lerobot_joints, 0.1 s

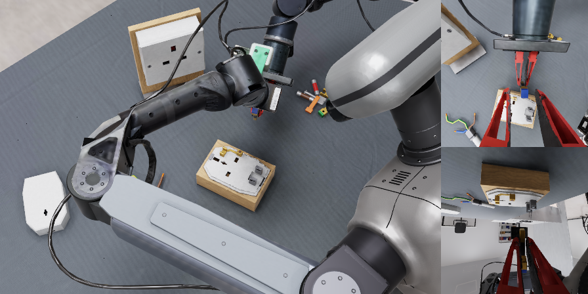R joints 26 149 -86 40 -57 105, 385 -24 155, -40 73 -55, -88 -48 0, 6. L joints -44 157 -53 20 68 -48, 381 -8 227, 24 -43 -87, -87 -49 1, 30. Camera -28 461 1132, 36 -33 -87, -68 -73 0
{"right_j1.pos": 25.9, "right_j2.pos": 148.5, "right_j3.pos": -86.1, "right_j4.pos": 39.8, "right_j5.pos": -56.7, "right_j6.pos": 104.9, "right_grip.pos": 6, "left_j1.pos": -43.8, "left_j2.pos": 157.4, "left_j3.pos": -52.9, "left_j4.pos": 20.5, "left_j5.pos": 68.4, "left_j6.pos": -48.0, "left_grip.pos": 31}

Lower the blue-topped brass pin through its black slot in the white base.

{"right_j1.pos": 26.0, "right_j2.pos": 149.0, "right_j3.pos": -86.4, "right_j4.pos": 40.3, "right_j5.pos": -57.0, "right_j6.pos": 104.9, "right_grip.pos": 0, "left_j1.pos": -43.8, "left_j2.pos": 157.5, "left_j3.pos": -52.9, "left_j4.pos": 20.5, "left_j5.pos": 68.4, "left_j6.pos": -48.0, "left_grip.pos": 31}
